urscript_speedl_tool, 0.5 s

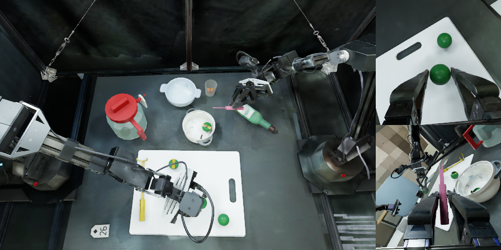R 142 674 401, -79 2 -61, -41 72 55, 13. L 31 740 103, 68 71 -17, -43 20 -88, 35. Camera 811, -1 90 44, 100 1 0

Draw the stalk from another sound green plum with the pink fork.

speedl(in_tool([0.000, 0.000, 0.000, 0.00, 0.00, 0.00]), a=5) # right
rq_move(255) # right
speedl(in_tool([-0.020, -0.102, -0.041, 0.41, 0.22, 0.53]), a=5) # left
rq_move(130) # left
